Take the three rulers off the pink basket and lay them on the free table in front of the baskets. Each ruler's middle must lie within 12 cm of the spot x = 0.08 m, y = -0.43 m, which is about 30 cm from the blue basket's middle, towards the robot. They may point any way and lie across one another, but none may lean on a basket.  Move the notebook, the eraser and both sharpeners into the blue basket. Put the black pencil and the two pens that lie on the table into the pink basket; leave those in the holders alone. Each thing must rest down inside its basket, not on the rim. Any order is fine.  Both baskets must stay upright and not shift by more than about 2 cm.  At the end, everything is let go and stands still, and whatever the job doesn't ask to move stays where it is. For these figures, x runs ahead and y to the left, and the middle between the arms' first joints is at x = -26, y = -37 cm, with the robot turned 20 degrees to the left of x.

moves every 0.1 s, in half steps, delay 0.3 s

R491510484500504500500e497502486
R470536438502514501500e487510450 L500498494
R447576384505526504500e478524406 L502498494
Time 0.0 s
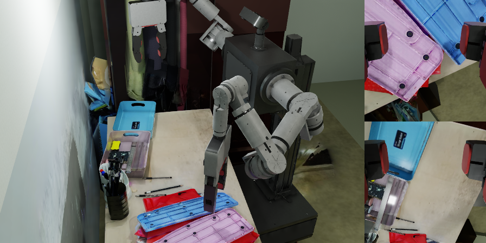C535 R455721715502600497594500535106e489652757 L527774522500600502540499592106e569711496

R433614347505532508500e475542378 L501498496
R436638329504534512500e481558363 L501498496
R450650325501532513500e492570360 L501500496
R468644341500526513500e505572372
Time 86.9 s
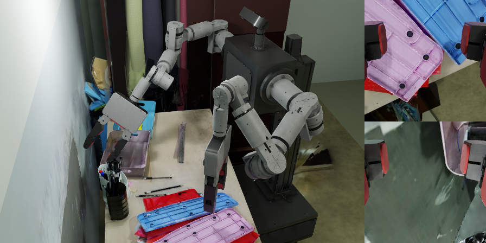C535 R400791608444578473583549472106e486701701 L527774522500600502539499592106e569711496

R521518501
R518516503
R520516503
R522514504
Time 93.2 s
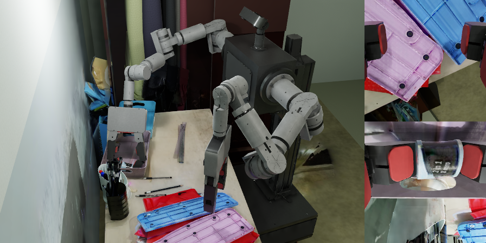C535 R428810603494584446600503493022e475715719 L527774522500600502539499592106e569711496

R500476511
R501476509
R501476509
R499476508
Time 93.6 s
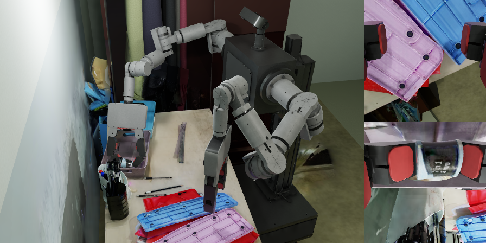C535 R428804604494583445600503494022e474713721 L527774522500600502539499592106e569711496

R500476506
R500476504
R499476504
R499474502
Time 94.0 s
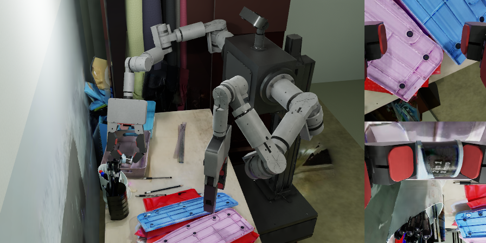C535 R429799606494583445600503494022e473711723 L527774522500600502539499592106e569711496

R500474500
R500474500
R500474500
R500474500
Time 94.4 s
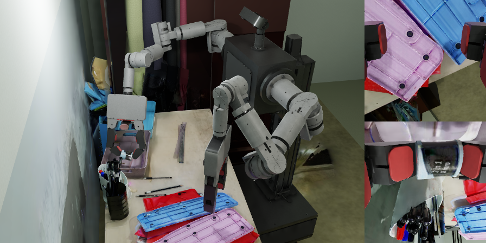C535 R428794607494584445600503494022e472708724 L527774522500600502539499592106e569711496

R500474500
R500476500
R500476500
R500474500
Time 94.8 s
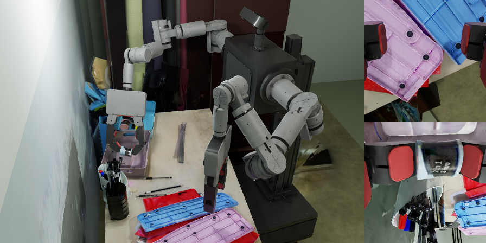C535 R428789607494583445600503494022e472705724 L527774522500600502539499592106e569711496

R503484499
R503496499
hold
hold
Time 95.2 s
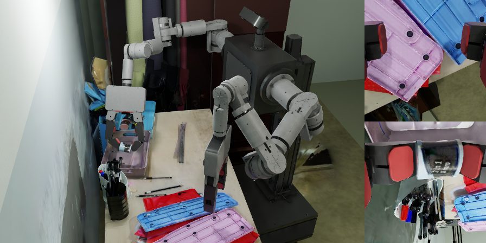C535 R428783607493583445600503493022e472703724 L527774522500600502539499592106e569711496

R503510527506498500490e499492504
R507528601526494499490e498470512
R510538690548494497490e499442519
R507526755561498497490e502426529
R509496772562500495490e504424534
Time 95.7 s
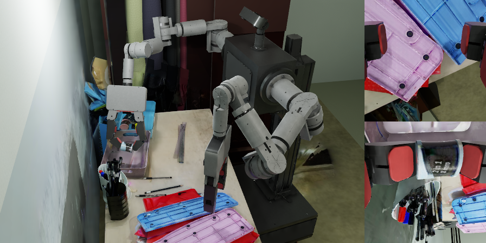C535 R430785612495586449600503495022e472700724 L527774522500600502539499592106e569711496

R510472741551504494490e509434527
R508472655532504495490e506458517
R504486559513502499490e504484506
R501496509
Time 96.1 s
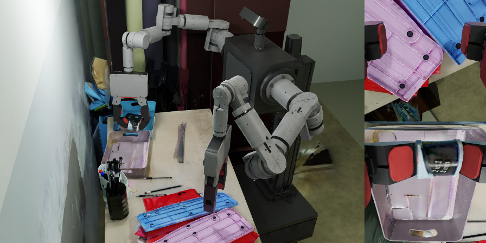C535 R432788664498599490600501497022e473687730 L527774522500600502539499592106e569711496

hold
hold
hold
R500512500
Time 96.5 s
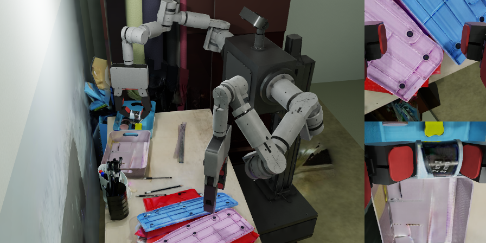C535 R432786678500600500600500496022e473683732 L527774522500600502539499592106e569711496

R500524500
R500526500
R500526500
R500526500
R499526502
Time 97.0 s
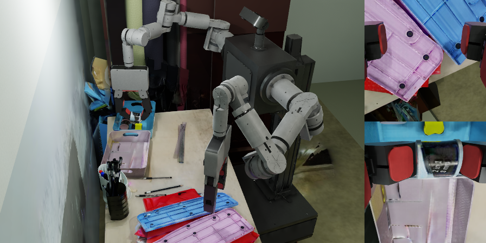C535 R432788677500600500600500496022e473684732 L527774522500600502539499592106e569711496

R499526502
R500526500
R500526500
R499526502
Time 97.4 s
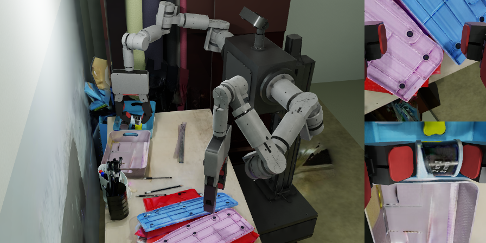C535 R432794677500600500600500496022e472687733 L527774522500600502539499592106e569711496

R499528502
R500526500
R500526500
R500526500
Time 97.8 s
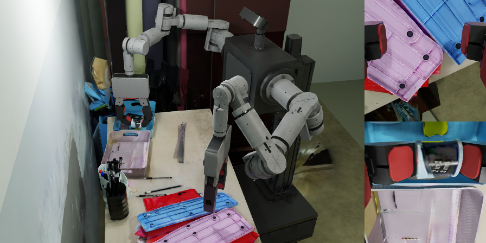C535 R432799677500600500600500496022e471689734 L527774522500600502539499592106e569711496

R499526502
R500526500
R500514500500500500540
R500502500500500500540
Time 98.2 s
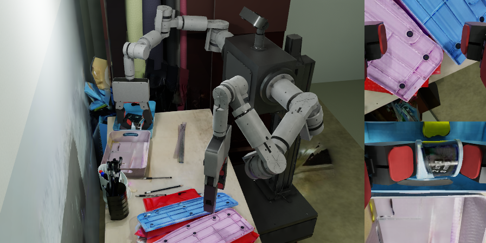C535 R433805677500600500600500496023e471692734 L527774522500600502539499592106e569711496

R499498502500500500540
R499498502500500500540
R500498500500500500540
R498498499500500500516
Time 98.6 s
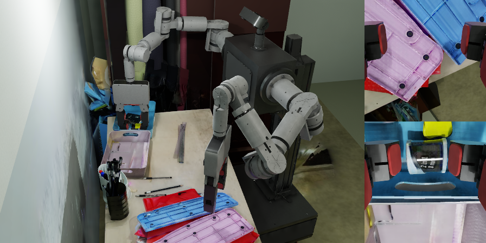C535 R432807677500600500600500496060e470693734 L527774522500600502539499592106e569711496

R500488500500500500529
R500478500
R500474500
R500474500
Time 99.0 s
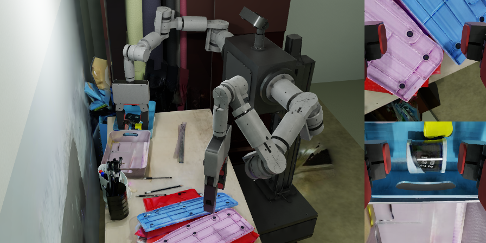C535 R432807677500600500600500496106e470693734 L527774522500600502539499592106e569711496

R498474499
R500474500
R500474500
R500474500
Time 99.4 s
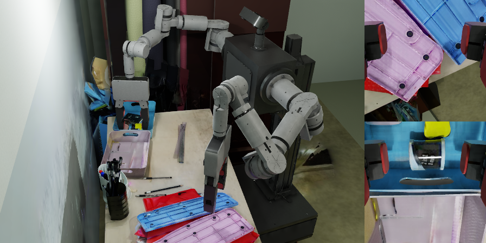C535 R432802678499600500600501496106e471691734 L527774522500600502539499592106e569711496

R501472498
R501472498
R500474500
R500474500
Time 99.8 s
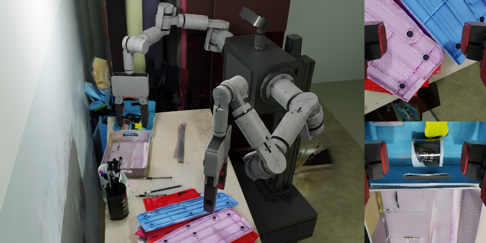C535 R432796678499600500600501496106e471688734 L527774522500600502539499592106e569711496

R500474500
R500474500
R500474500
R501474498
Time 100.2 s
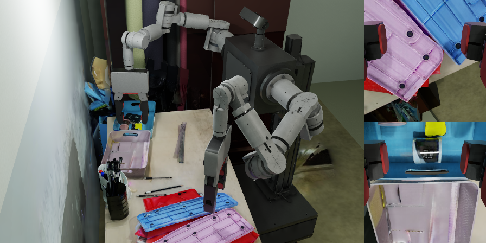C535 R432791678499600500600501496106e472685733 L527774522500600502539499592106e569711496

R501484498
R500496500
hold
hold
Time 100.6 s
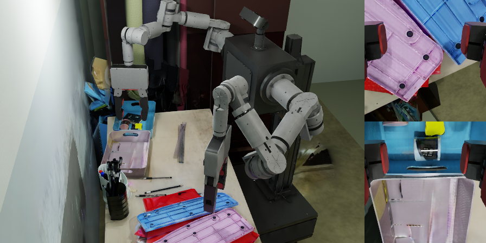C535 R432786678499600500600501496106e473683732 L527774522500600502539499592106e569711496

L496500499e497500501
L486504497497498503500e494504504
L475508493496494505500e491512507
L463510490495492507500e487518512
L451514488492490510500e481522516
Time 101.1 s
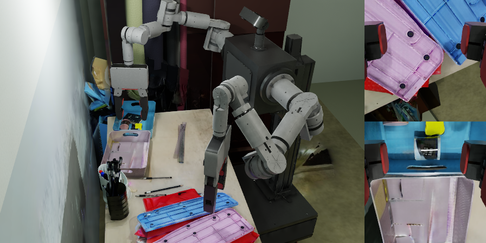C535 R432786677499600500600501496106e473683732 L526774521499600501539499592106e568711496

L441514486491486514500e480528520
L434514488492484516500e478532524
L428514488491484518500e477536528
L421510488490482520500e475540531
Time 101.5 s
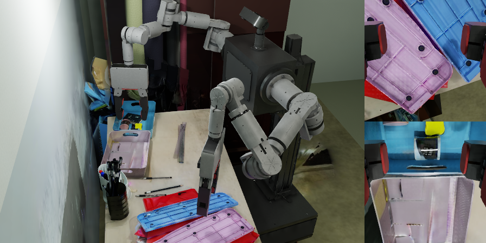C535 R432786677499600500600501496106e473683732 L517777519493600496532506595106e565715499

L418506491492478522500e474542535
L419502493493478525500e476546540
L421498494495476526500e478548543
L424494493496474526500e479548545
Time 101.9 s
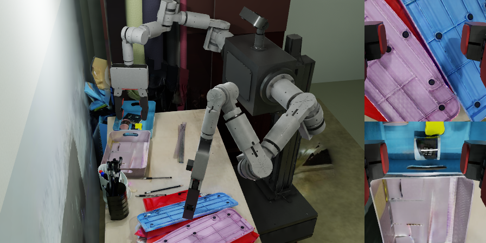C535 R432786677499600500600501496106e473683732 L502779516480597487517516597106e560723505

L428490492498474529500e482548547
L436486495500472530500e485548550
L445482494502470529500e485544552
L453480493503470527500e489540553
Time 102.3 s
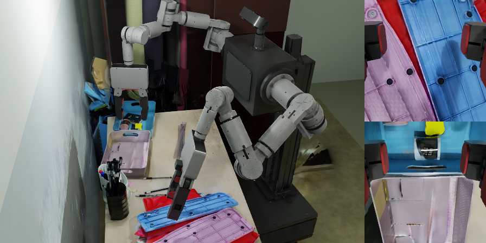C535 R432786677499600500600501496106e473683732 L485778515465591479496521598106e555732515

L462478492505470526500e490538554
L471478491505470526500e495538554
L481480489506470524500e498536551
L490484488507472522500e500532547
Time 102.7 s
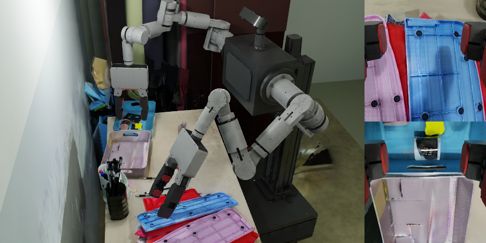C535 R432786677499600500600501496106e473683732 L474774513452583471471517594106e553742526

L497484486507474520500e502530546
L504486484508474518500e502526541
L507490488507476515500e504522536
L509494488506480513500e503518531
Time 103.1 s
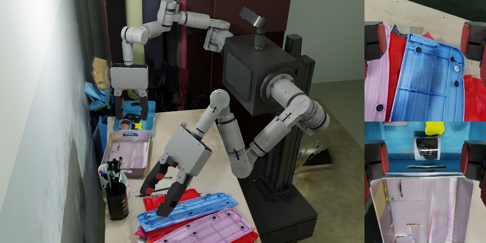C535 R432786677499600500600501496106e473683732 L470770511445575463449505586106e552749536

L508494490505486510500e504514525
L507496492504490508500e502510518
L506498496501494503500e500504511
Le499500504
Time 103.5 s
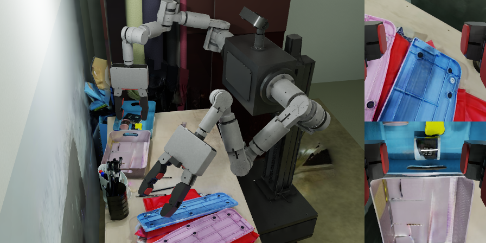C535 R432786677499600500600501496106e473683732 L471768508444571458436495577106e552753543

hold
hold
hold
hold
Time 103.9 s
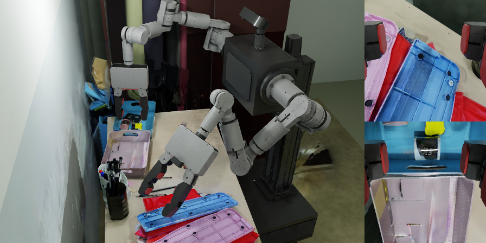C535 R432786677499600500600501496106e473683732 L472767508443570457434493575106e553754546

L497502497499498502500e504504501
L494508487499494504500e513516500
L490516475495492507500e523528502
L488522463492488510500e535540503
L486524456489486513500e546548502
L485524454484488513500e558554505
L486522458481490516500e570560507
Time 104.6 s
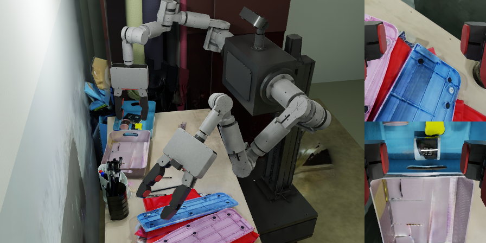C535 R432786677499600500600501496106e473683732 L470769505442567453431491572106e556759546

L485520471478494519500e582562509
L482516491474500518500e591560513
L478514518472508517500e597554515
L475512550474516518500e605548516
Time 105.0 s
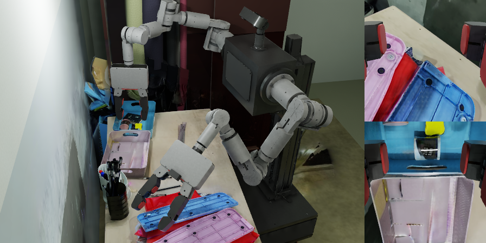C535 R432786677499600500600501496106e473683732 L467774496440553440426491566106e569770547

L475516589475526516500e611540518
L476520628477534515500e615532518
L484530663481540512500e613522519
L495538690484544509500e610512520
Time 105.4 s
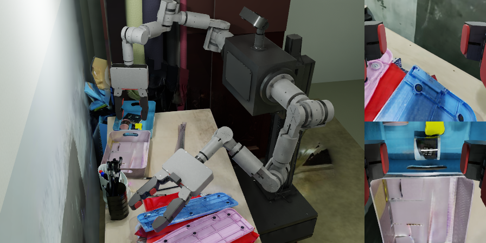C535 R432786677499600500600501496106e473683732 L461777505427529439435495576106e593782551

L509544709490546505500e602504519
L524548716495546502500e594498518
L539546709497544501500e584492514
L548544691500540500500e572490512
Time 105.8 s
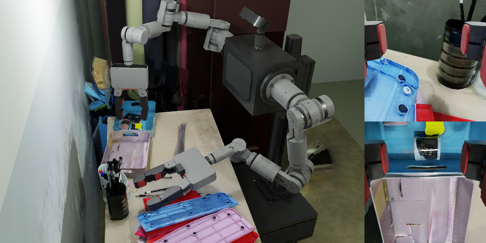C535 R432786677499600500600501496106e473683732 L459784544409517462462500592106e616785555

L547536661503532499500e558490511
L541524620503524499500e540492508
L525514569501514498500e525494503
L510506525e508498501
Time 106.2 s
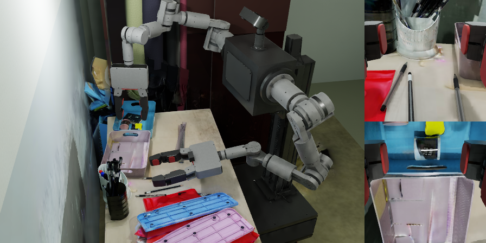C535 R432786677499600500600501496106e473683732 L467792581402516488488500599106e630784557

L503500503
hold
hold
hold
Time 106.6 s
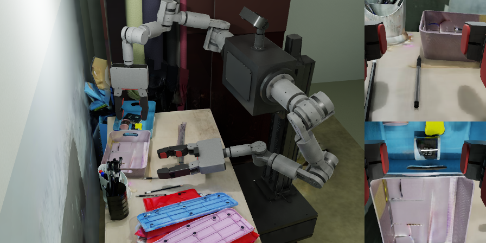C535 R432786677499600500600501496106e473683732 L471795595402518497497499600106e635783558

hold
L494510500500500500460
L485520499498500499460
L484522498496500499476e504500529
L486522497496500499486e510498536
L487524500499500497513
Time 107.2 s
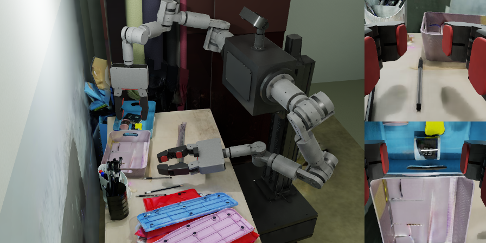C535 R432786677499600500600501496106e473683732 L471796594402518497497501600054e635783559

L485522499499500497500
L484522498496498499507
L484522498496498499517e494500521
L488522498498500499510e499500519
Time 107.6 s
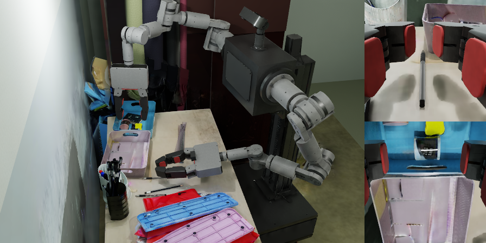C535 R432786677499600500600501496106e473683732 L468801593402519496497503600024e635783562

L490524498
L494524500
L496526499498500499514
L498518499498500499505
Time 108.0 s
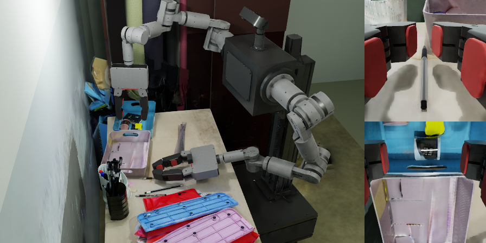C535 R432786677499600500600501496106e473683732 L464806593402520495496505600023e632784565

L500510500
L499504508500500500507
L499502515500500500517e503498520
L500506511500500500508e503498516
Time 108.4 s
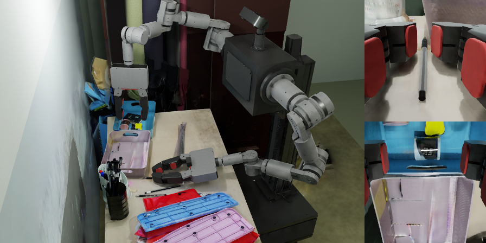C535 R432786677499600500600501496106e473683732 L464810593402520495496505600024e631784564

L500506506
L501506503500500500465
L500502500500500500473
L500504500
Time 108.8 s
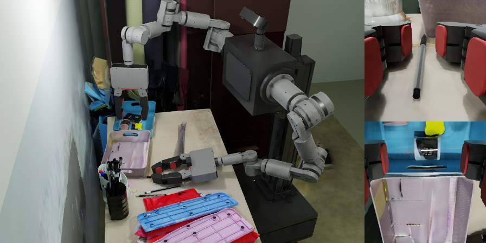C535 R432786677499600500600501496106e473683732 L464811595402520495496505600034e631784566

L500506500
L500504500
L500502500
hold
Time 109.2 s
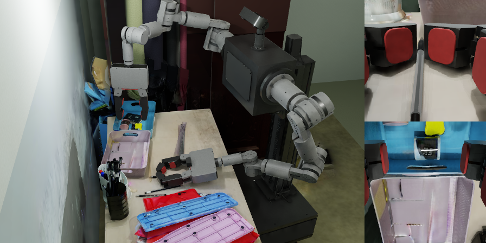C535 R432786677499600500600501496106e473683732 L464812595402520495496505600002e630784566

hold
L500490500
L500480500
L502476501
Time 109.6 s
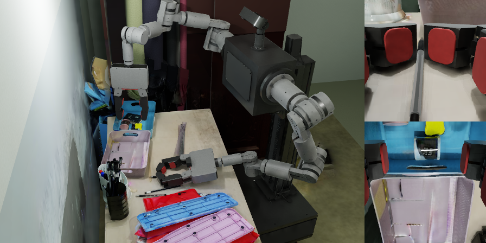C535 R432786677499600500600501496106e473683732 L464812595402520495496505600001e630784566

L502476501
L502476501
L502476501
L502476501
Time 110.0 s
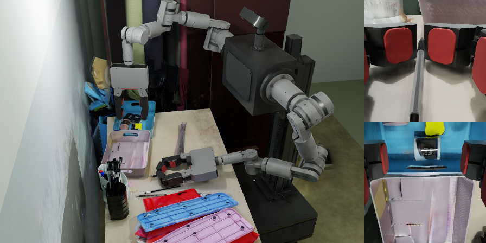C535 R432786677499600500600501496106e473683732 L464810595402520495496506600001e632784568

L502476501
L502476501
L502476501501500503499
L502476501
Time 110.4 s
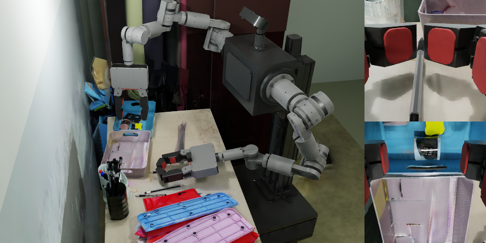C535 R432786677499600500600501496106e473683732 L464804595402520495496506600002e633783570

L500474500
L500474500
L502476501
L502476501
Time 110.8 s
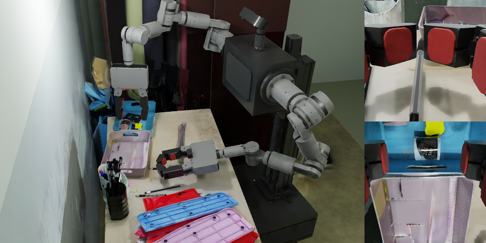C535 R432786677499600500600501496106e473683732 L464799595402519495496505600002e635783572

L502476501499500502499
L500476500
L500474500
L502486501
